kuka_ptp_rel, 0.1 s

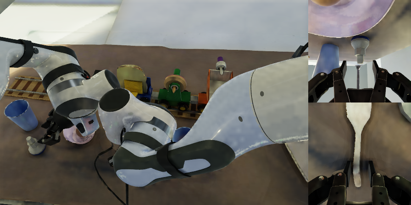R joints 28 25 33 -114 -19 134 38, 303 123 13, 0 0 -100, 57 -82 0, 30. L joints -29 -3 0 -143 39 99 32, 349 424 87, -18 77 -61, -97 -23 0, 56. Camera 9 2 705, 63 8 -77, 9 -100 -3

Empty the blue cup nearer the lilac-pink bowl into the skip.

R: PTP_REL {A1 -0.09, A2 -1.61, A3 0.35, A4 0.15, A5 -0.05, A6 -1.61, A7 -1.67}
R: GRIP(29.9)
L: GRIP(56.2)
